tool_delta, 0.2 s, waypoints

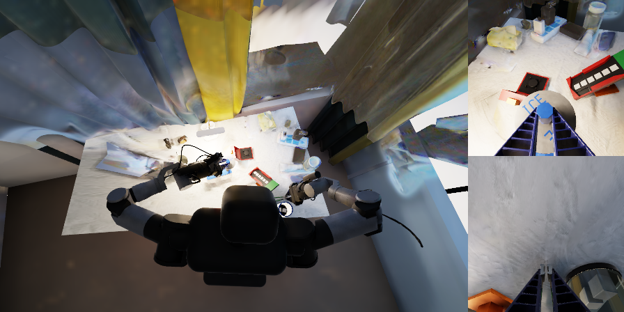R 325 1276 149, -24 97 -5, 17 -1 -99, 13. L -20 1114 319, 77 50 40, 46 -1 -89, 18. Camera 1297, 1 95 30, 100 -1 0

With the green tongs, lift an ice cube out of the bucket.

R499499499500500500487 L500500500500500500482
